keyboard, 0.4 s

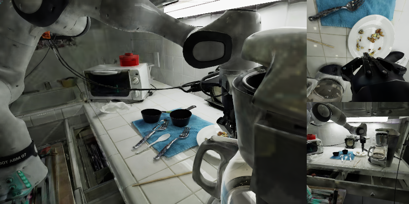R 218 311 461, 4 100 3, 83 -5 55, 7. Camera 374, -3 36 93, 100 7 0

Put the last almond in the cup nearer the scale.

> a22 r9 w39 e1 x7
